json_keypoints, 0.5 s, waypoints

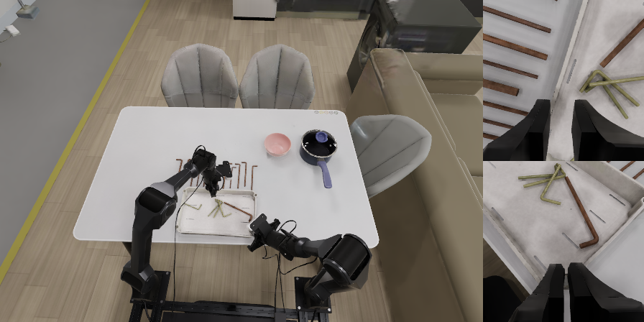R 203 -80 54, 48 50 -72, 72 -69 0, 2. L 377 99 64, 0 -4 -100, -97 -24 1, 19. Camera -140 -42 1045, 56 2 -83, 4 -100 0
{"right": {"points": [145.6, -139.5, 140.2, 195.0, -72.0, 53.5, 210.9, -87.1, 53.5]}, "left": {"points": [377.4, 103.5, 184.2, 358.3, 94.3, 64.4, 396.4, 103.6, 64.1]}}

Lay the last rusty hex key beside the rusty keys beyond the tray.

{"right": {"points": [145.4, -140.0, 139.4, 193.7, -72.9, 51.8, 210.1, -88.4, 51.8]}, "left": {"points": [316.9, 3.5, 173.5, 294.1, 2.4, 54.0, 330.4, -13.8, 53.9]}}
